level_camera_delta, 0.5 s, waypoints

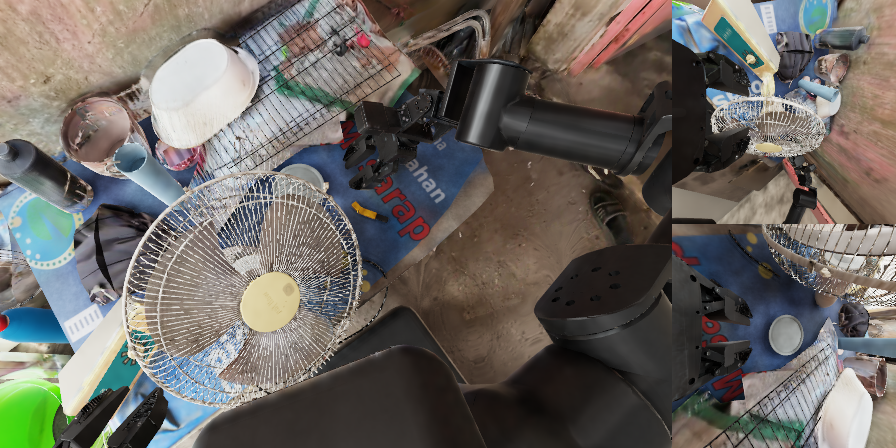R 38 734 344, -57 81 -10, -20 -2 98, 30. L -269 565 -68, 28 61 74, 90 -44 3, 59. Camera 793, 1 95 30, 100 -1 0

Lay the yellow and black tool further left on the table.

R561505439499544513506 L500500500500500500499
